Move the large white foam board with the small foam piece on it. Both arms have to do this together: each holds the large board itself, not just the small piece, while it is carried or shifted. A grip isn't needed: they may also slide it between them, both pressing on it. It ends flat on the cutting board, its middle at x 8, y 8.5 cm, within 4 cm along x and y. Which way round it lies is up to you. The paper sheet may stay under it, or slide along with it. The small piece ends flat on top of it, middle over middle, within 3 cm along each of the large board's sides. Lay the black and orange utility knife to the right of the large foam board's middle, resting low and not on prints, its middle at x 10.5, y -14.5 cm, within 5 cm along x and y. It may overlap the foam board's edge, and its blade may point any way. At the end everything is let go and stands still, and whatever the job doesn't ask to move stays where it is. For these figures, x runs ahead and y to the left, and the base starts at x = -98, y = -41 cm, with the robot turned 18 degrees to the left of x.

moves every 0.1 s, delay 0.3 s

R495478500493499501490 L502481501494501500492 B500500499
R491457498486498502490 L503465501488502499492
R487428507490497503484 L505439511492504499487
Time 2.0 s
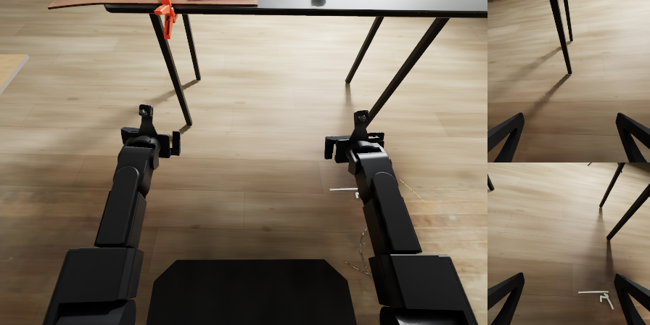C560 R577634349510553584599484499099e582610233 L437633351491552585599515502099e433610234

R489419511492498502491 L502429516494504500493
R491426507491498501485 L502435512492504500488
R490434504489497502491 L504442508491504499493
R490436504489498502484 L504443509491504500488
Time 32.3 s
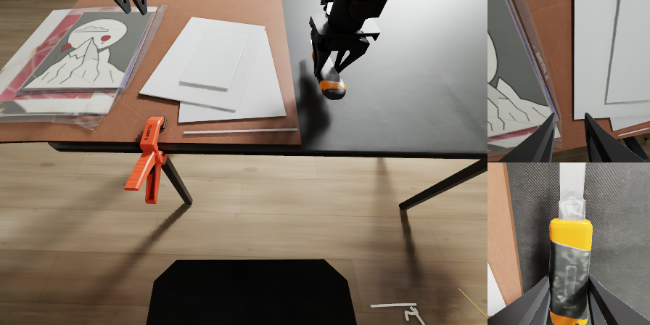C560 R542579347500600500600500508037e598504304 L450556361506600498597494475031e412489295

R492506500
R492503500
R492500500
R492499500
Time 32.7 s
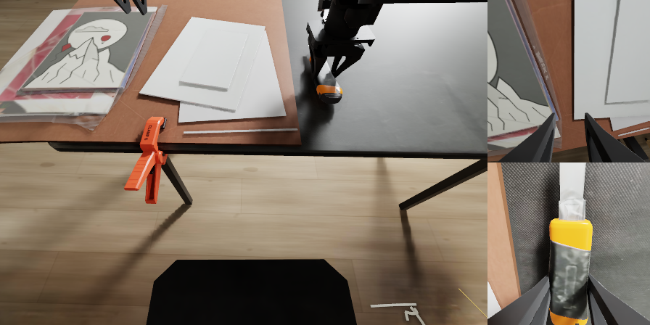C560 R542582347500600500600500508037e597506305 L450556361506600498597494475031e412489295

R492499500
R494499500
R498499501
hold
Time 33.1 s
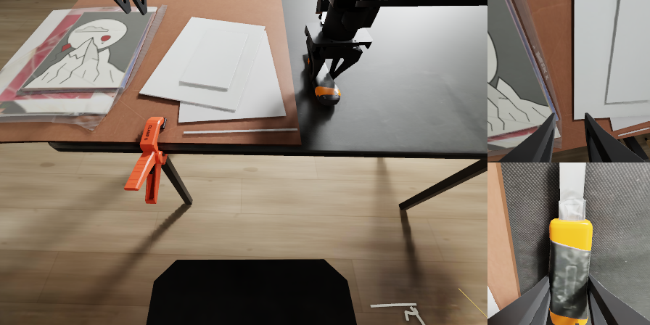C560 R541582347500600500600500509037e596506305 L450556361506600498597494475031e412489295

hold
hold
R499499500500499500524
R499499500500499500524
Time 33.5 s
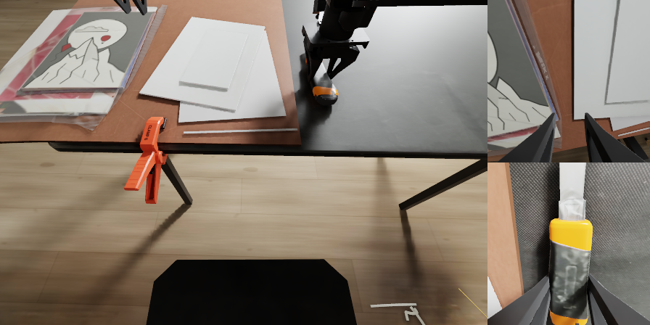C560 R540582347500600500600500509037e596506305 L450556361506600498597494475031e412489295

R500499500500500500520
hold
hold
hold
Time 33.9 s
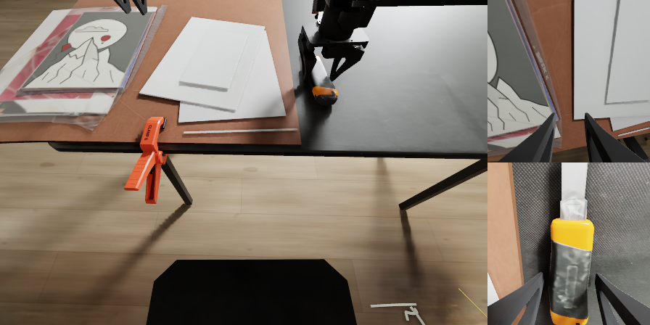C560 R540582347500600500600500510060e596506305 L450556361506600498597494475031e412489295

hold
R501479499
R502458499
R512445497
R521447491
R534460481
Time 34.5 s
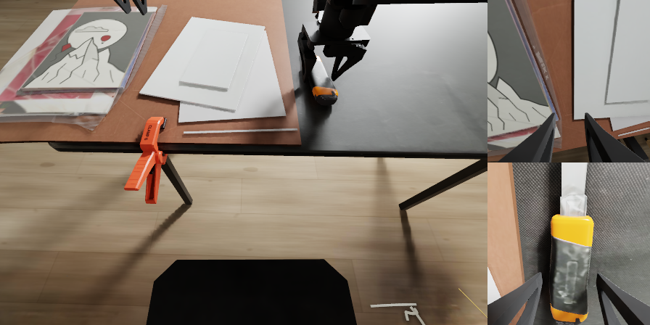C560 R540576347500600499600500510060e597502304 L450556361506600498597494475031e412489295

R539465479
R527480484
R511494492
R503504493
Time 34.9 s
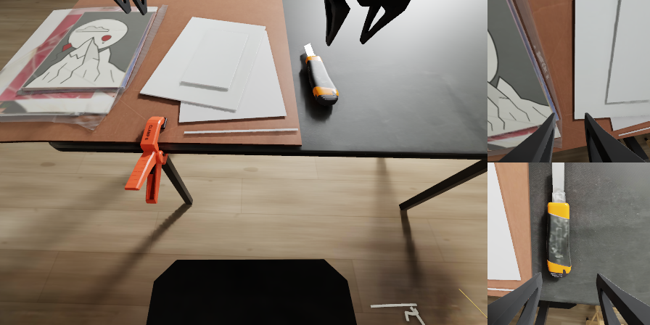C560 R551556343499600502600500510060e604491296 L450556361506600498597494475031e412489295

R502506493
R502506494
R502506494
R501504495
